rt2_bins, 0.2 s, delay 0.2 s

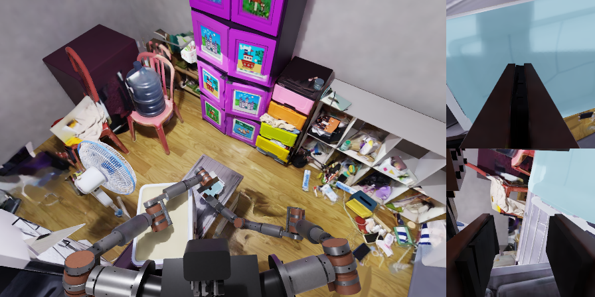R 490 46 112, 70 63 -34, -9 -40 -91, 31. L 554 24 102, 10 -15 -98, 50 -85 18, 0. Camera -94 -34 1548, 54 -2 -84, -5 -100 0

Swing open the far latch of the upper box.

0 127 131 126 128 128 128 140 128 128 128 128 128 128 255
